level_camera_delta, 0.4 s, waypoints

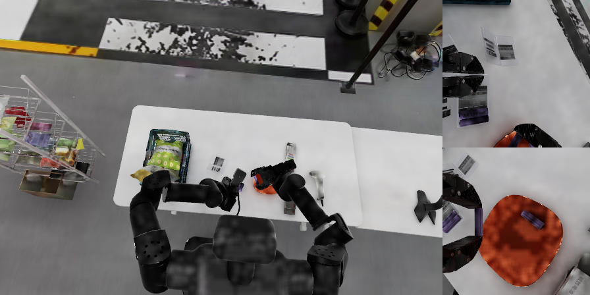R 194 1390 375, -33 94 5, 40 18 -90, 48. L 47 1380 373, 1 82 57, 88 26 -40, 2. Camera 1457, 1 93 37, 100 -1 0

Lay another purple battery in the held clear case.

R440490480483568533495 L500500500500500500498
